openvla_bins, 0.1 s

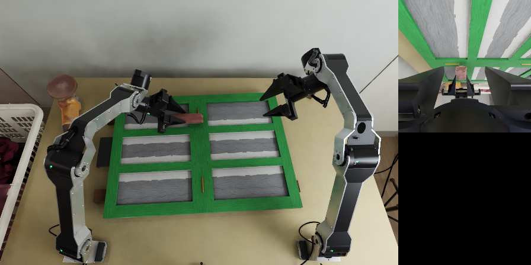R 219 -87 782, -71 35 61, 6 89 -45, 60. L -59 -56 837, 81 23 54, -4 -89 45, 38. Camera 810, 1 -45 -89

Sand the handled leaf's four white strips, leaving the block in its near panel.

128 128 128 128 128 128 175 118 128 129 127 127 127 0
